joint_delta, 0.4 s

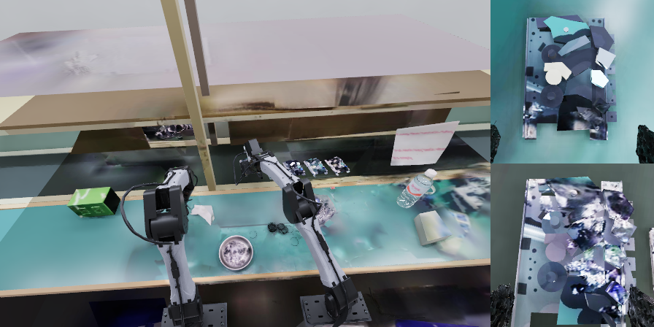R joints 21 154 141 -42 5 6, 609 -8 52, 56 12 -82, 22 -97 1, 78. L joints 5 122 90 -68 -31 -113, 350 351 60, -20 50 -84, 91 42 3, 93. Camera -118 49 854, 69 -3 -72, -6 -100 -3

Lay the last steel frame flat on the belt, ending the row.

R500491496501498501459 L499514503482487497501
